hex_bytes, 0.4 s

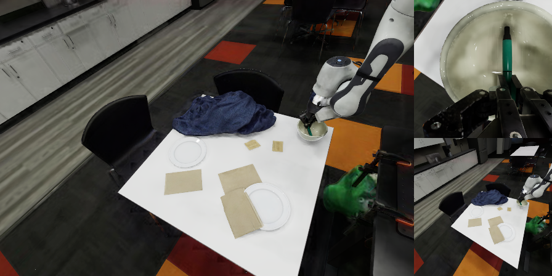R 391 739 682, -2 100 9, -98 -1 -20, 10. Camera 791, -9 75 66, 99 12 0

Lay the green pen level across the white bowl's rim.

80782566C7F8B3880EFFF
